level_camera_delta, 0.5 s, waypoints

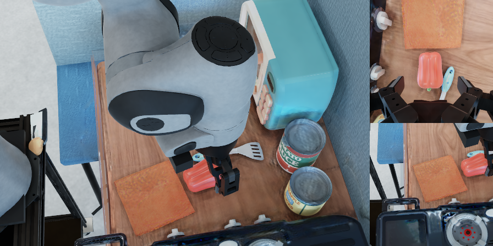R 41 738 333, 0 100 0, -40 0 92, 85. Camera 790, 0 87 49, 100 0 0

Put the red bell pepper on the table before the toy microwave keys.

R501522500499499500447
